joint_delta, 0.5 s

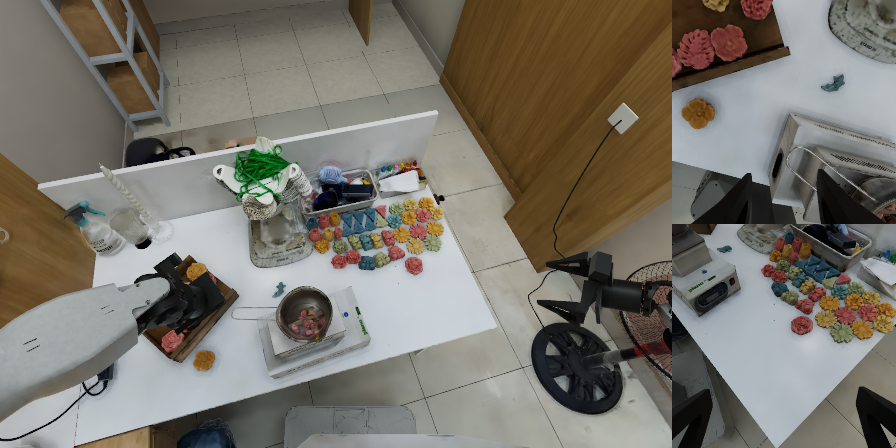R joints 31 -47 -13 101 -18 -3 60, 395 -386 295, 39 73 -56, 88 -47 1, 89. L joints 2 75 -42 -123 131 -1 -57, 359 319 269, 25 -2 -97, 59 -79 17, 40. Torso joints -49. Base. Head 0 60. Camera 160 59 956, 50 0 -87, 0 -100 0

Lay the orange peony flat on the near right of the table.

R500500500500500500500499 L584438495702468713505542 B500500500
